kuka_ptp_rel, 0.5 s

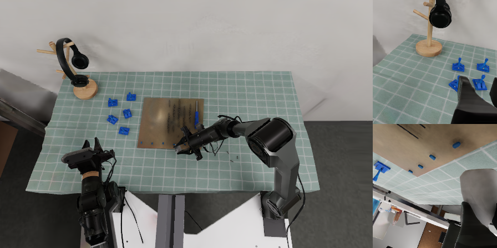R joints 39 116 -50 92 47 6, 193 55 73, -19 76 -62, -79 -49 -37, 24. L joints 17 1 -1 1 21 0, 169 355 206, 90 31 -31, 32 -95 -2, 26. Camera -39 16 910, 38 1 -92, 3 -100 0

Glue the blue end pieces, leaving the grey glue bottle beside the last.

R: PTP_REL {A1 8.04, A2 -2.55, A3 -3.39, A4 -1.30, A5 -15.45, A6 -7.21}
R: GRIP(4.6)
L: GRIP(26.2)
